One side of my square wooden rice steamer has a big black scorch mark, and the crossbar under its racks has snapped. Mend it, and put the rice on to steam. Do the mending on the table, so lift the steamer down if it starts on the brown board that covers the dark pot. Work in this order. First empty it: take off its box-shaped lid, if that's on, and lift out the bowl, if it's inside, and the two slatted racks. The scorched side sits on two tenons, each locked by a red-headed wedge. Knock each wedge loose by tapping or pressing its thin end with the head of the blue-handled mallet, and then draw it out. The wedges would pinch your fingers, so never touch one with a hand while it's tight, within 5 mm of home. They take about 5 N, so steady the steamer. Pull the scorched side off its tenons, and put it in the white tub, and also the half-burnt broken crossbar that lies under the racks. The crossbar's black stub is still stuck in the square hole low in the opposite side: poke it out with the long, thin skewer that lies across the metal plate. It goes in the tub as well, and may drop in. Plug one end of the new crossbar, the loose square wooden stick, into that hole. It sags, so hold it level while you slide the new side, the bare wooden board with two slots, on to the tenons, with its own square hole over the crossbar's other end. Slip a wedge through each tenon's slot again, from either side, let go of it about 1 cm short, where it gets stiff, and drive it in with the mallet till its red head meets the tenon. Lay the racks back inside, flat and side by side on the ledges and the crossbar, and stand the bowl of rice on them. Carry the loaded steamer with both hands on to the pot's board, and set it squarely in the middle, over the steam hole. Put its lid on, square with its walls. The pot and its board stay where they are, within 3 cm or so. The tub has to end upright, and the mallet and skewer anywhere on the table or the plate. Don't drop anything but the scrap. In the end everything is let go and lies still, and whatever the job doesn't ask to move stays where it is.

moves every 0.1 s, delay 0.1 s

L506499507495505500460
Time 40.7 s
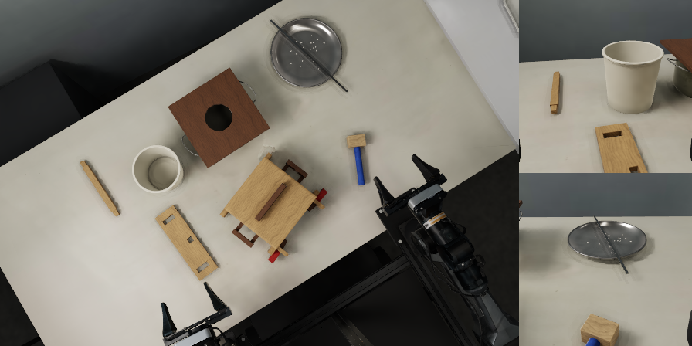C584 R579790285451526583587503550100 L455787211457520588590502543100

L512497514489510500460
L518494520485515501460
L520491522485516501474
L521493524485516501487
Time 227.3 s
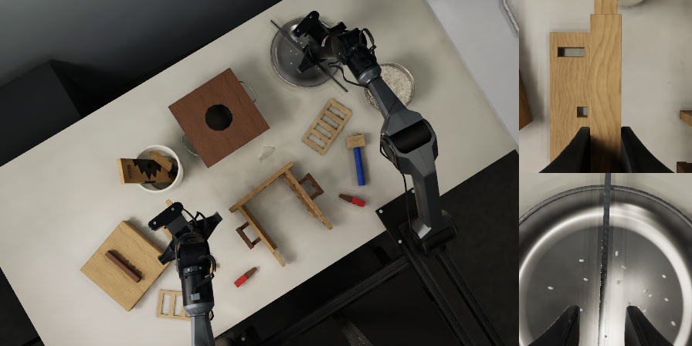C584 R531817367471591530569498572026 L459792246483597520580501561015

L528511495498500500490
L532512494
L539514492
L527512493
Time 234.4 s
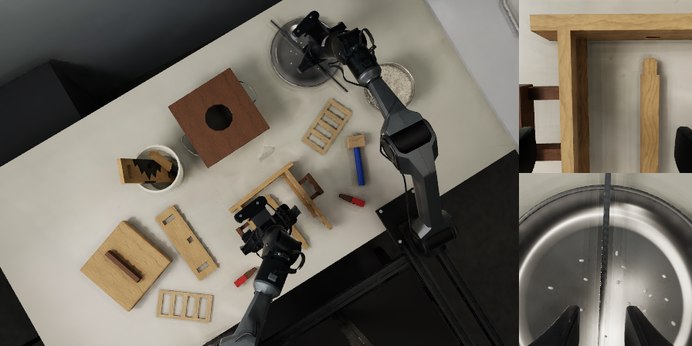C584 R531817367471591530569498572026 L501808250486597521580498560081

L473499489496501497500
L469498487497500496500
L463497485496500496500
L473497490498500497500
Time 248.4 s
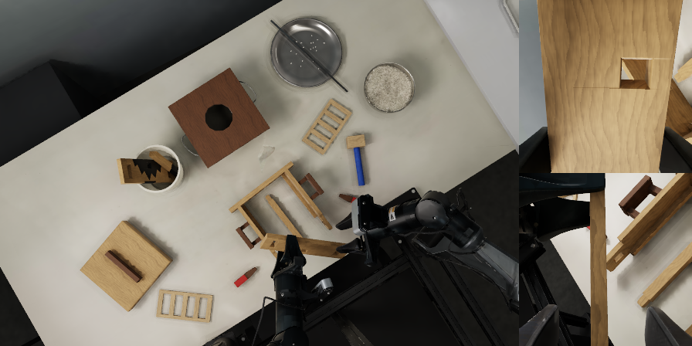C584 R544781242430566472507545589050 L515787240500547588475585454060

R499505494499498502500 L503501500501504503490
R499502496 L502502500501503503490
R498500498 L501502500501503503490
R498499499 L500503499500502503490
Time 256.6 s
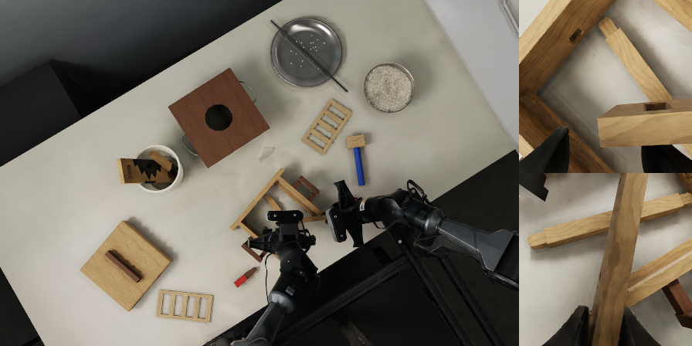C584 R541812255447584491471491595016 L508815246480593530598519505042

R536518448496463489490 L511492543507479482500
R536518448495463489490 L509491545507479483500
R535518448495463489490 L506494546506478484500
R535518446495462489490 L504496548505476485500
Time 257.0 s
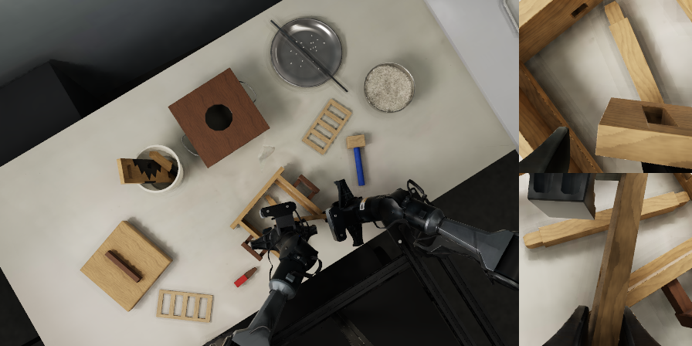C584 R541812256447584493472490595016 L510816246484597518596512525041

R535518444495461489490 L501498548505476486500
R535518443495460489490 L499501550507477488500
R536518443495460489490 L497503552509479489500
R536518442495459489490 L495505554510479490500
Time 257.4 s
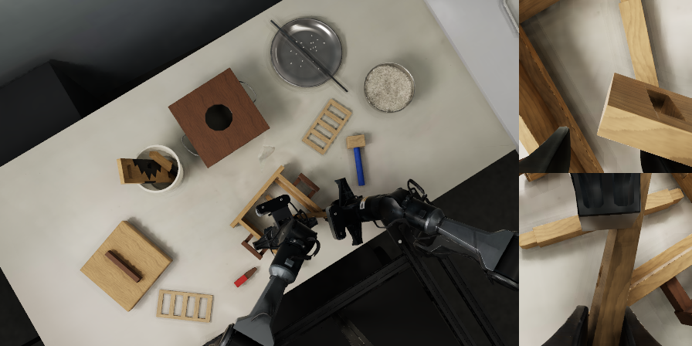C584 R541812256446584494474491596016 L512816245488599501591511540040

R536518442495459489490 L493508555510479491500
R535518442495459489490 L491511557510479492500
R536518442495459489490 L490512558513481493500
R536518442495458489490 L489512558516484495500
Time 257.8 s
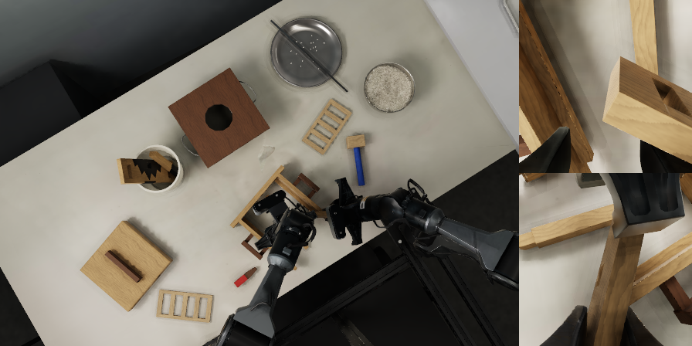C584 R541812257446584494475491596018 L513815245493599490587511549040

R536518440496457489490 L488512554516487497500
R536518440496456489490 L487511553516488498500
R536518440496456489490 L487511553516488498500
R536518440497455490490 L487511552516488498500
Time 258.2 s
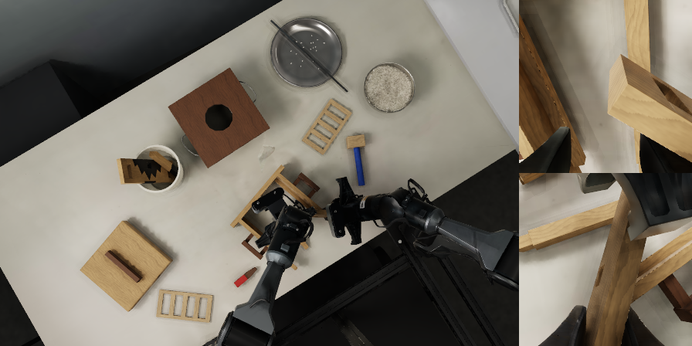C584 R541812257446584494478492597018 L514815246495599490586509551040

R536518440497455490490 L487511552516488498500
R536518440497454490490 L487511552516488498500
R536518440497454490490 L487511552516488499500
R536518440497454490490 L487511552516488499500
R536518440497454490490 L487511551516489498500
R536518440497454490490 L487511551516489498500
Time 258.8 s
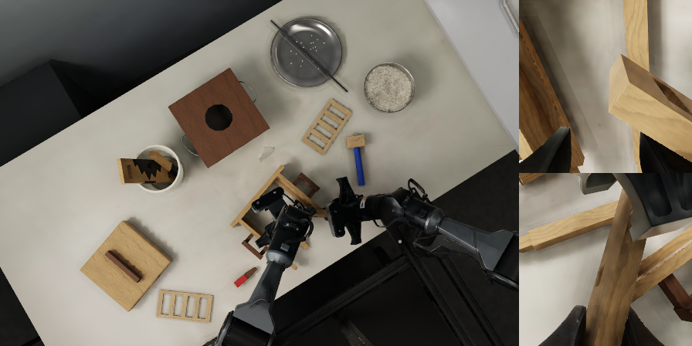C584 R541812257446584494478493597018 L514815246495599490585509552040

R536518440497454490490 L487511551516489499500
R536518440497454490490 L487511551516489499500
R536518440497454490490 L487511551516489499500
R500500500500500500490 L500500500500500500500
hold
R504504493499496498490 L499497503
R504504491500493498491 L499497503
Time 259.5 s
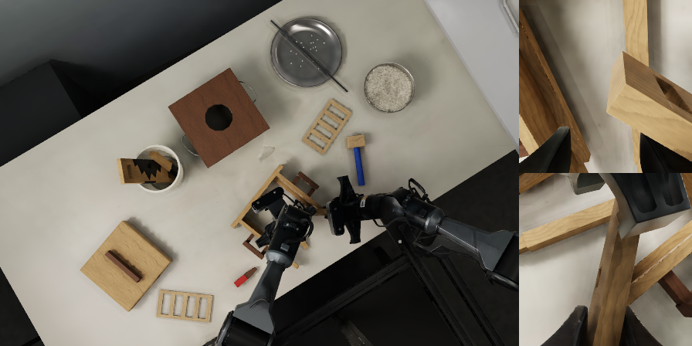C584 R541812258446584496482493598016 L514815247495599490585509552040

R505504488500492498492 L499498503
R505504488500492498493 L499498504
R505504488499492498493 L499498504
R505504487499492497490 L499498503
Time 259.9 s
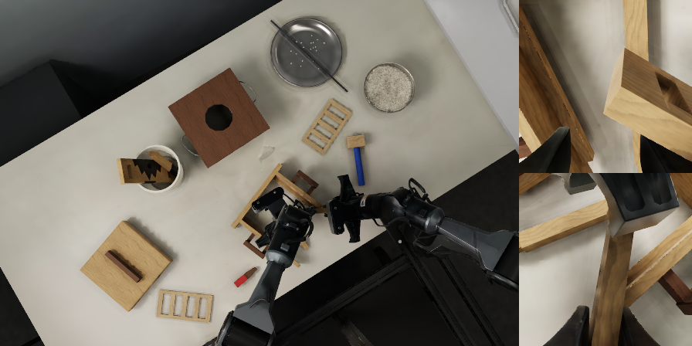C584 R541812259445584497482492598015 L514815246495599490585509552040

R505504487499492497490 L499498503
R505504487499492497490 L499498504
R505504487500491498490 L499498504
R505504487500491498490 L499498503
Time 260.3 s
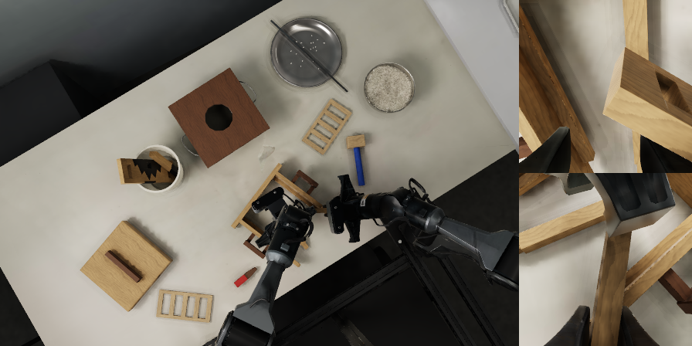C584 R541812259445584497483493598014 L514815246495599490585509552040

R505504487500491497490 L498496498505499499500
R505504487500491497490 L496493493508499497500
R505504487500491497490 L494488491511499496500
R505504487499492498500 L492485493513499495500
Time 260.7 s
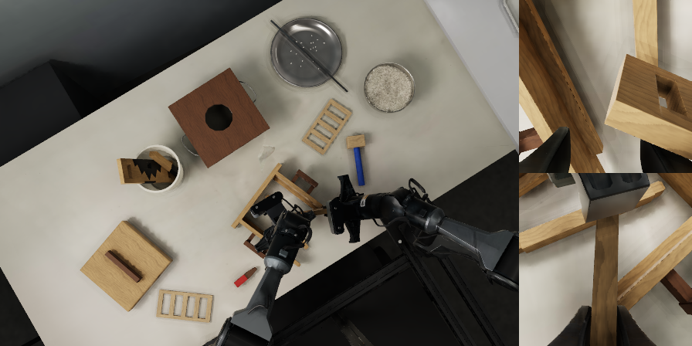C584 R541812258445584496482493598012 L513814244497600493585506552040

R505504490499494498500 L487478493512499496500
R505504492499495498500 L482474493511499497500
R504504492498497498490 L477478491508494498500
R504504493498497498490 L474484489505489498500
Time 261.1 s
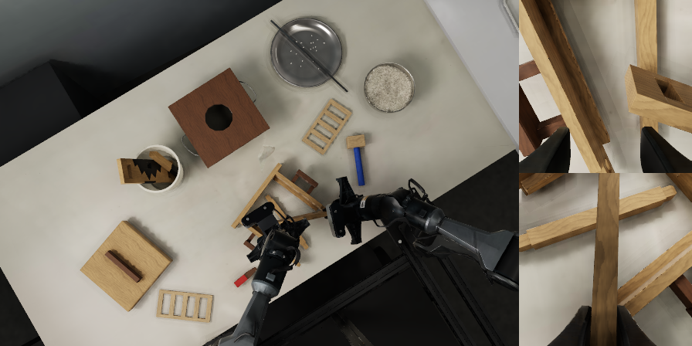C584 R541812257446584495477491597012 L509807242502600506584495554040

R504504493498498498490 L473496486501483498500
R504504494498498498490 L475503486498480499500
R504504495498499498490 L483505489498485499500
R504498494499499498490 L486505490498486499500
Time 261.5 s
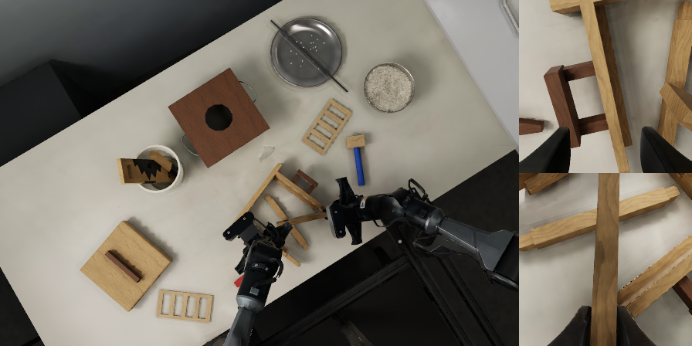C584 R541812257446584494476492597012 L501805238502600508574493567040

R504494494499498498490 L487505490498487499500
R503491495 L487505491498487499500
R501490498 L490504492498489499500
R499489500 L494503495499493499500
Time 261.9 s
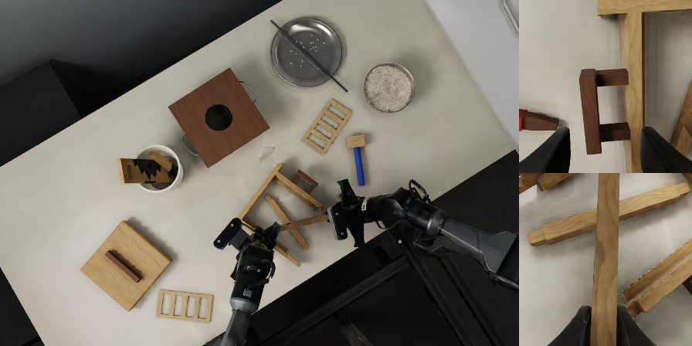C584 R543811255448585492475494597012 L497806236501600506564495577040

R499488501 L498501496500497499500
R499488501 L500501497
R499488501 L500501497
R499488501 L500501498
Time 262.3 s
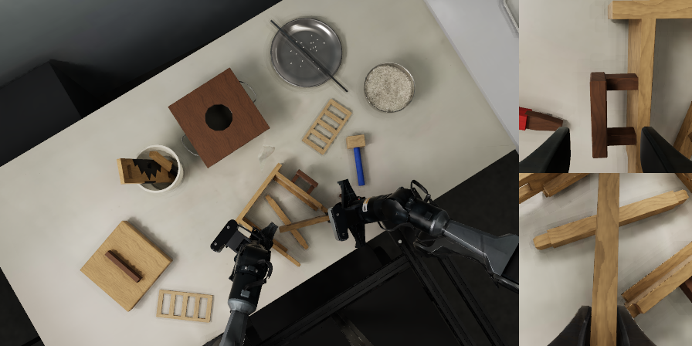C584 R543808255448585491474494596012 L496807235500600506561495579040

R499491502 L500500498
R499493502 L501500498
R499495502 L501500498
R499496502 L501500498
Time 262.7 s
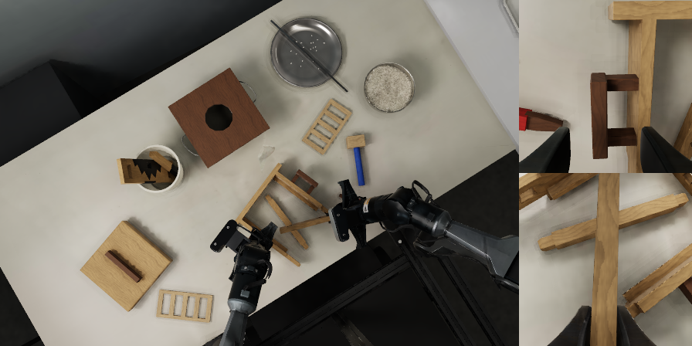C584 R543806254448585490473495596012 L496807235500600506561495579040

R498496503 L501500497
R498496503 L501500498
R499496503 L501501498
R499497502 L501501498
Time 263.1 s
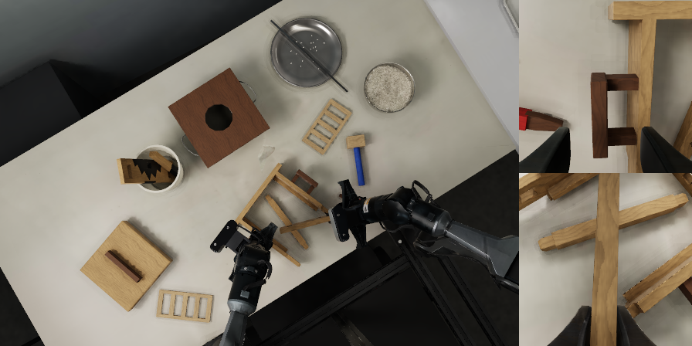C584 R543806254448585490473495596012 L496807235501600506561495579040

R499497502 L501501498
R499496502 L501501498
R499496502 L501501498
R499497502
R499497502
R499497502
R499497502
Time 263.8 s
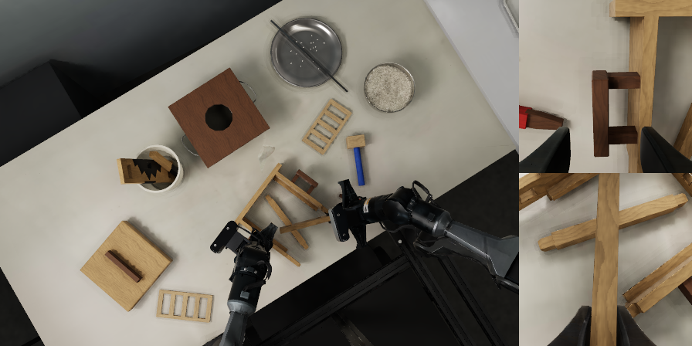C584 R543806254448585490474495596012 L496807235501600506561495579040

R513496498501494500490
R527494494500487499490
R527498484499481498490
R522505475497478498490
R513506470496478499490
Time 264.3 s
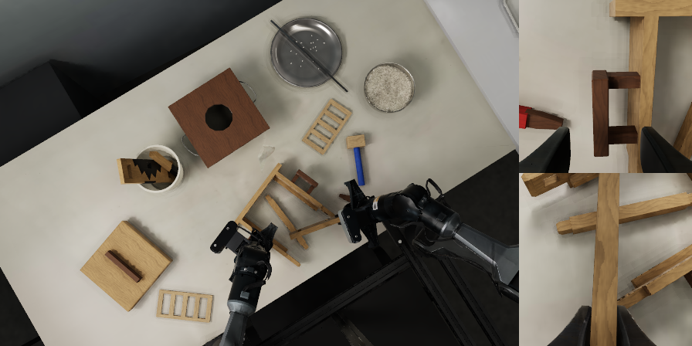C584 R549804253450585484461494592012 L496807235501600506560495579040

R508503468495479500490
R503504465494479499490
R500507463494479498490
R500506474495486499490 L500512499498499501500
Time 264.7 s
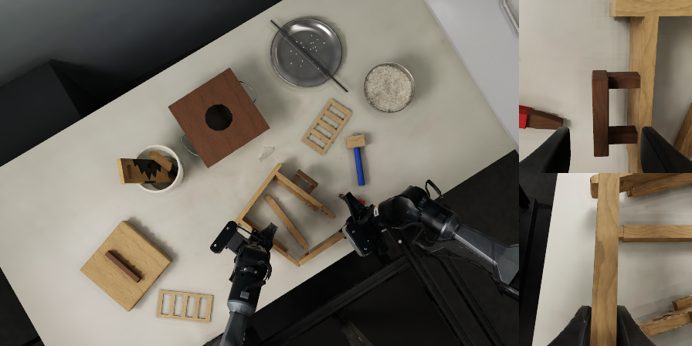C584 R551805244455584471441497581012 L496807235501600506560495580040

R500504486497493499490 L500522498497499501500
R501502494498497499490 L500527498496499501500
R502502495 L500527499496500501500
R501502496 L501522499496500501500
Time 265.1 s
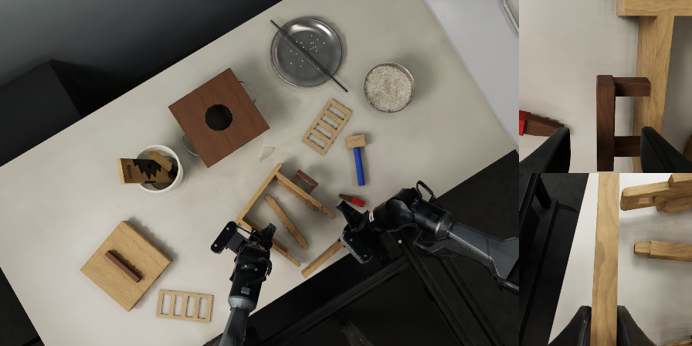C584 R551806240458584465435499576012 L496812234500600504559497580040

R501502496 L501519500
R501502496 L501515500
R501501496 L501514499
R501501496 L501510499
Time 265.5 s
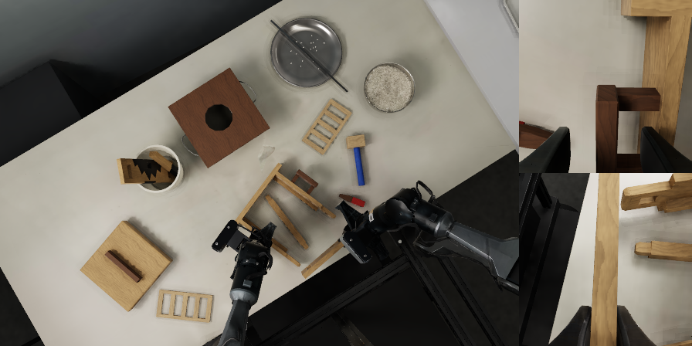C584 R551806239459584465435499576012 L495817234500600502559499581040

R501501497 L501509499
R501501497 L501509499
R501501498 L501508499499500501485
R501501497 L501507499499500501485
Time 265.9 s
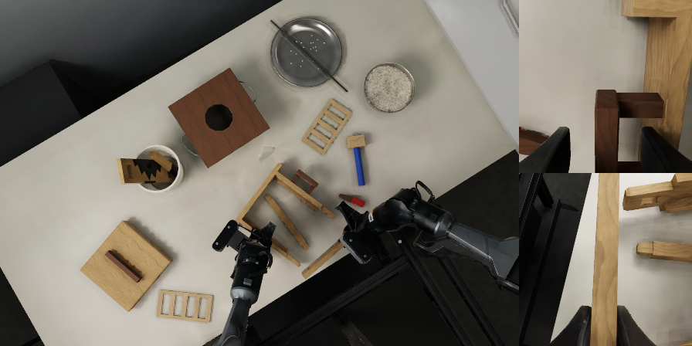C584 R551806239459584465434500575012 L495819234500600502559498581037

R501501497 L501505498499501501473
R501501497 L500504498498501501480
R501501498 L500504498498501501492
R501501498 L500504499
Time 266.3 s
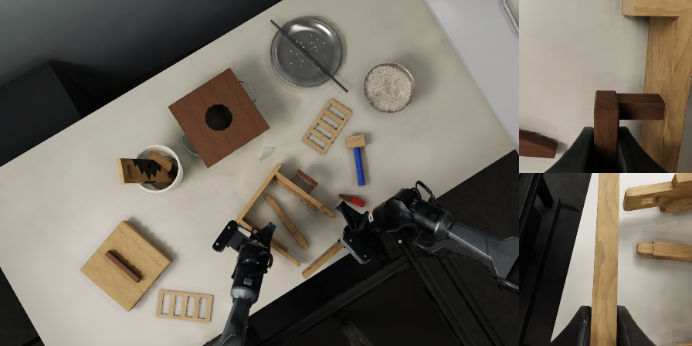C584 R551806239459584465434500575012 L496820234500600502558498581012

R501501498 L500504499
R501500498 L500504498
R501500498 L500501500
L500499502
hold
L500500503
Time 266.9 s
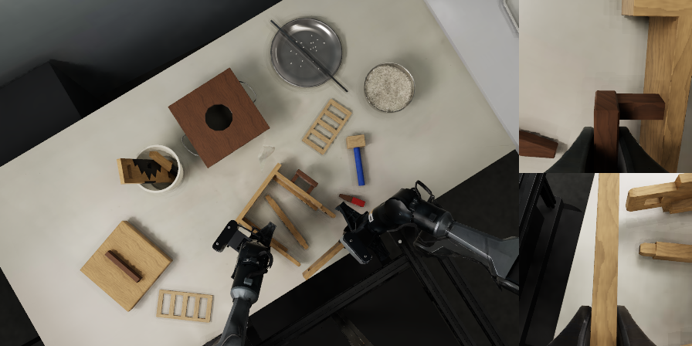C584 R551806239460584464434500575012 L496820234500600502558498581012

L500500503
L500500503
L500500503
L500500503
L500500503
L500500502
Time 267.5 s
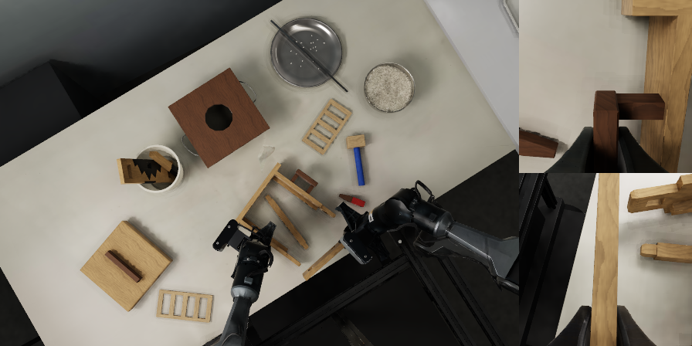C584 R551806239460584464434501575012 L496820234500600501559499581012

hold
hold
hold
L497500505501504500490
L494500508501507500490
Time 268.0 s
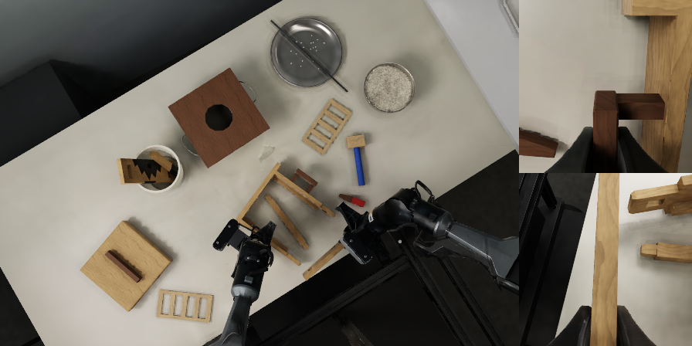C584 R551806239460584464434501575012 L496820234500600501559500581012

L493499510501510500490
L492499511501511500490
L491499512501511501490
L491499512501511501490
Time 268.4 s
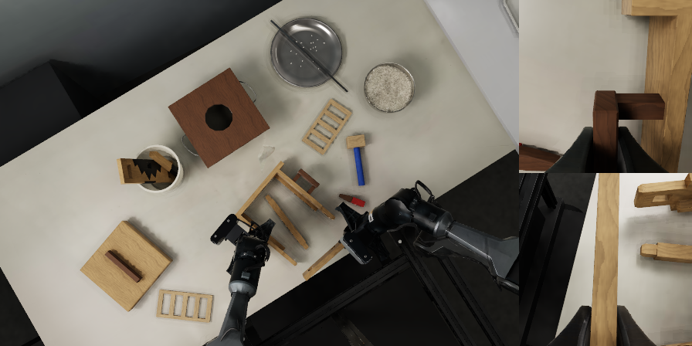C584 R551806239460584464434501575012 L494820237500600500565500576012

L491499512501511501490
L491499512501512500490
L491499512501512500490
L490499512501512500490
